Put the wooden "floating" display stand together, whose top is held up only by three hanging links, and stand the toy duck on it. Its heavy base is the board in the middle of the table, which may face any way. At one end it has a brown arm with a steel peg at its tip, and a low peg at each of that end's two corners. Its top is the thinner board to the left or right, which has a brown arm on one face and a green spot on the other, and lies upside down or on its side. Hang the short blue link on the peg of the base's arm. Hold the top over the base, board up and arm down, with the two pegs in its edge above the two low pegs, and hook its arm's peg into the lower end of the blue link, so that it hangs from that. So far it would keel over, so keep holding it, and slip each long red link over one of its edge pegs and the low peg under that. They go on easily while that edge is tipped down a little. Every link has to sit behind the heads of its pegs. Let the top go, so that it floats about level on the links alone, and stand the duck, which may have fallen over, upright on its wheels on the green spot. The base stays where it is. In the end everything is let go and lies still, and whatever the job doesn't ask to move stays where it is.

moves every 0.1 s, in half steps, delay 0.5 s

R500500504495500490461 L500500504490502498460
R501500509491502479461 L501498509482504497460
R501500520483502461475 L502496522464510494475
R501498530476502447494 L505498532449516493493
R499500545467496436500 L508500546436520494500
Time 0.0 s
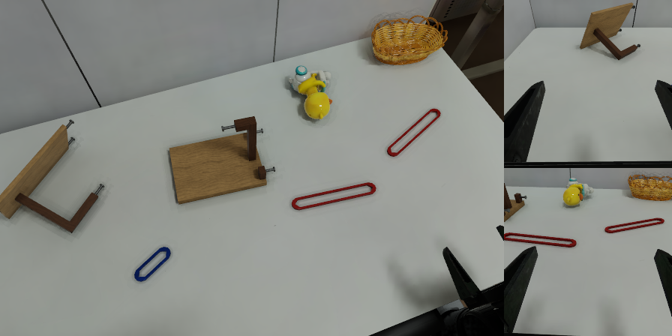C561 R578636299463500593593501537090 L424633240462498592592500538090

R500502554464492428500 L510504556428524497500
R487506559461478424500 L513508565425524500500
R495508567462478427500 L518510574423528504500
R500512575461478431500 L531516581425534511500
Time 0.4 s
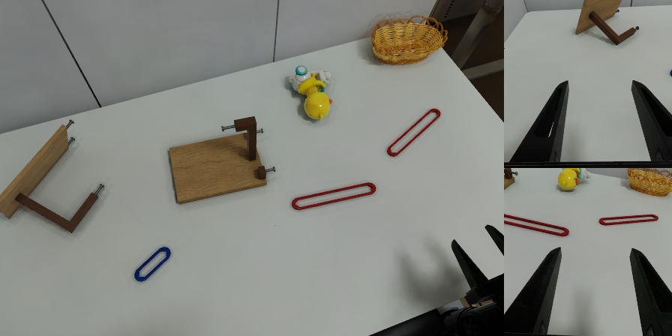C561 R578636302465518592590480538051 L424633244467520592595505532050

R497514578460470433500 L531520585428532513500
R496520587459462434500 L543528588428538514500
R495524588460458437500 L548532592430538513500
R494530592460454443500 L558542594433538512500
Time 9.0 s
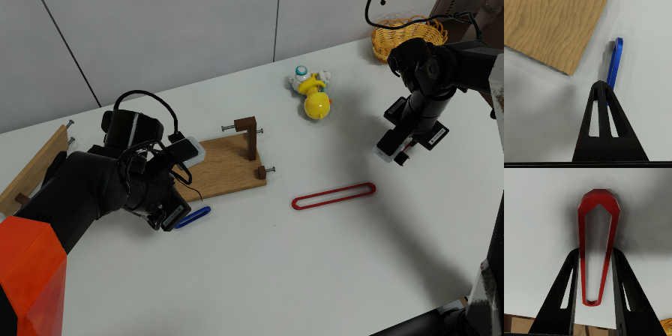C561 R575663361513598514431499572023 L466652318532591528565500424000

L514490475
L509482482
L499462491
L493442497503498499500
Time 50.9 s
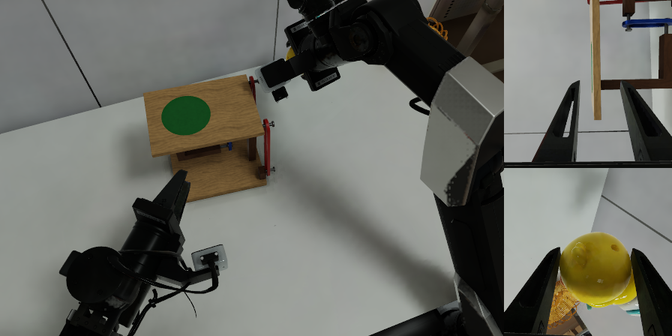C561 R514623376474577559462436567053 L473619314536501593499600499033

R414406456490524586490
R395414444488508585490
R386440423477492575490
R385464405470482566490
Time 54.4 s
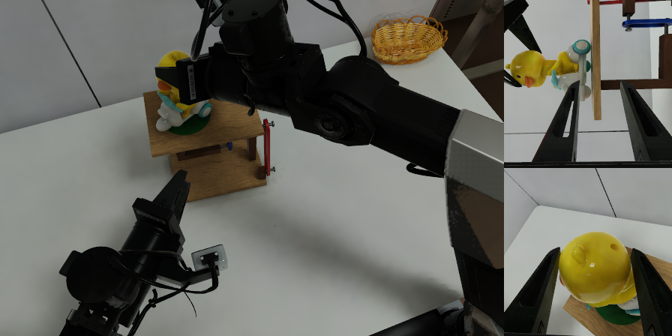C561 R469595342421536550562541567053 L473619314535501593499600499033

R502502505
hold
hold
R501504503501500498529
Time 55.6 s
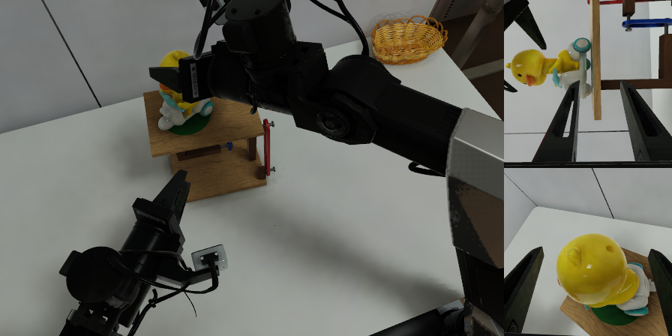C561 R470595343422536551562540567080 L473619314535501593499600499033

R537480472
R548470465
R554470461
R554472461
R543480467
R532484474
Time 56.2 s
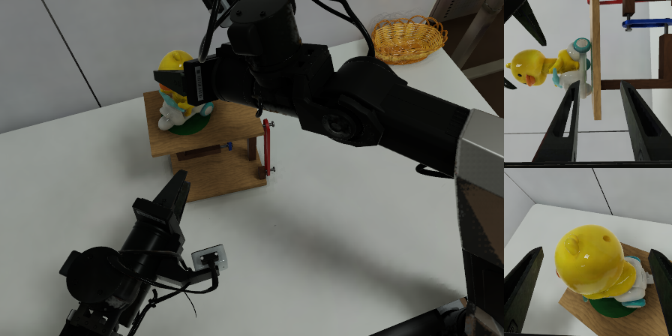C561 R473595341422537551563540567080 L473619314535501593499600499033

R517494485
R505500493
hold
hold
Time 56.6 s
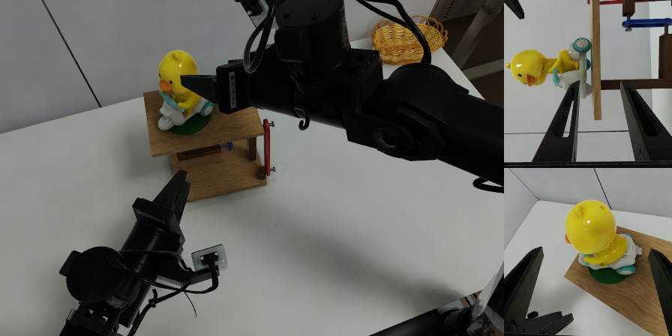C561 R483589335422536551563540567080 L473619314535501593499600499033

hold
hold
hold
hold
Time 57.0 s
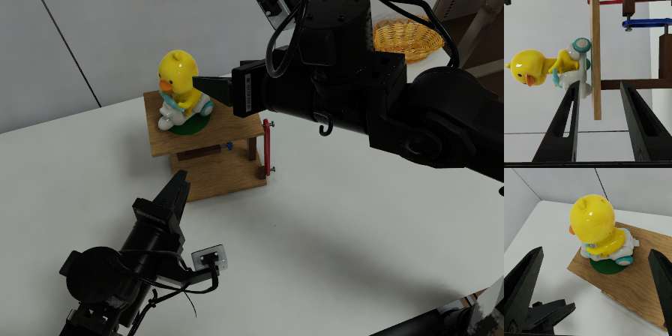C561 R485588333422535551562540567080 L473619314535501593499600499033

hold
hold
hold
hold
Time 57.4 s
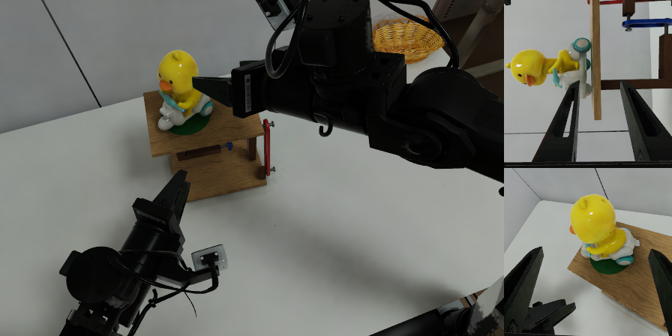C561 R485588333422535551562540567080 L473619314535501593499600499033

hold
hold
hold
hold
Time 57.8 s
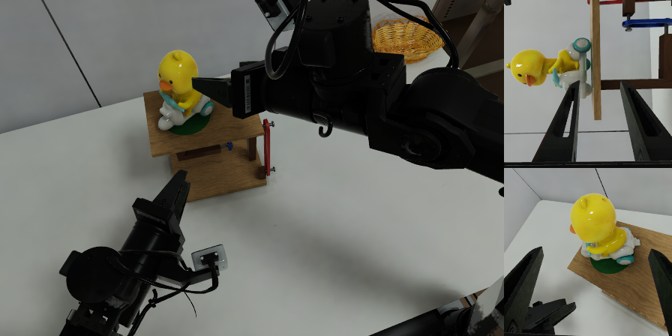C561 R485588333422536551562540567080 L473619314535501593499600499033

done
